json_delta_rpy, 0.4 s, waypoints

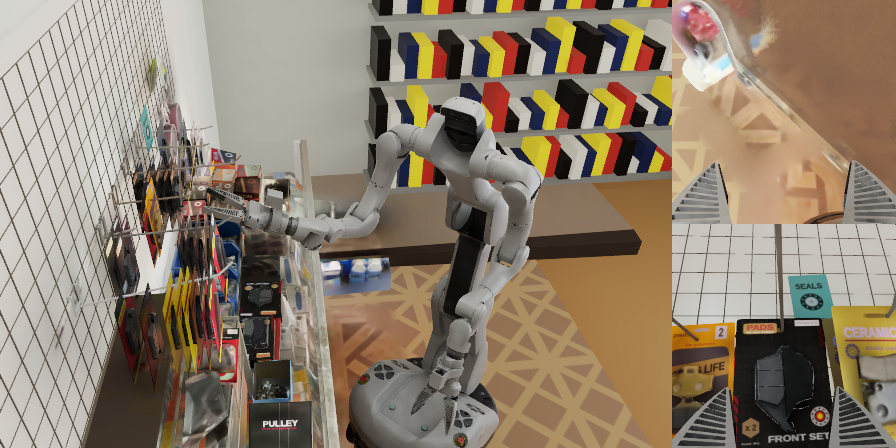R 693 -427 531, 63 -66 40, -72 -69 0, 95. L 437 241 -181, 49 3 -87, 3 -100 -2, 119. Base. Camera 1580 789 1446, -64 -53 -56, -64 77 0

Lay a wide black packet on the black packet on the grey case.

{"right": {"position": {"x": 42.9, "y": -46.5, "z": 21.8}, "rotation": {"roll": -0.1, "pitch": 4.0, "yaw": 2.3}, "grip": 0.80}, "left": {"position": {"x": 0.0, "y": 0.0, "z": 0.1}}}
